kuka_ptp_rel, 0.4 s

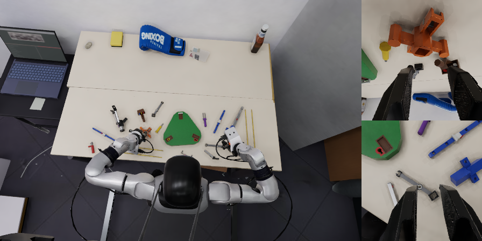R joints -7 -83 -22 -31 99 76 -4, 235 -197 125, 48 33 -81, 53 -85 -3, 23. L joints -41 94 -52 -26 74 -31 -24, 275 215 63, 55 -11 -83, 22 98 2, 35. Camera -13 14 1079, 33 1 -94, 6 -100 1

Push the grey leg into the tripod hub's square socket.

R: PTP_REL {A1 7.85, A2 1.66, A3 0.97, A4 -9.64, A5 -13.19, A6 -2.72, A7 11.87}
R: GRIP(24.0)
L: PTP_REL {A1 -3.92, A2 0.18, A3 0.24, A4 8.87, A5 -13.34, A6 -5.91, A7 -11.29}
L: GRIP(35.9)
